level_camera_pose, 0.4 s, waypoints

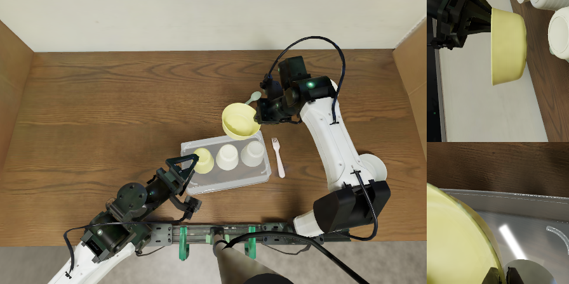R 135 685 307, -42 90 13, 90 40 16, 4. L -54 623 146, 71 25 66, -18 97 -17, 87. Camera 910, 0 95 32, 100 0 0
R534671327458590513590540516004 L486656286571525566482597483087

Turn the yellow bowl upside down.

R521665319450586506582545535000
